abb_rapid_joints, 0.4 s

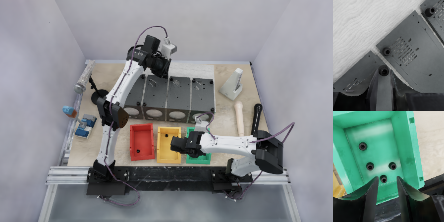R joints 71 82 51 -69 36 87, 125 -148 86, 51 -31 -80, -27 -94 20, 31. L joints -26 131 143 -64 20 8, 461 22 234, 37 -57 -73, -71 -68 17, 16. Camera -143 22 970, 47 -1 -88, 0 -100 1
T_ROB_R: MoveAbsJ [71.3,82.0,51.0,-68.6,36.4,87.2], vmax, fine, tool0;
T_ROB_R: g_MoveTo 30.8;
T_ROB_L: MoveAbsJ [-26.4,130.7,143.1,-63.9,20.1,8.3], vmax, fine, tool0;
T_ROB_L: g_MoveTo 16.3;

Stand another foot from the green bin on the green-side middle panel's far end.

T_ROB_R: MoveAbsJ [72.6,86.3,46.8,-65.4,39.3,90.8], vmax, fine, tool0;
T_ROB_R: g_MoveTo 31.4;
T_ROB_L: MoveAbsJ [-24.6,130.1,138.9,-58.8,24.1,12.0], vmax, fine, tool0;
T_ROB_L: g_MoveTo 11.0;
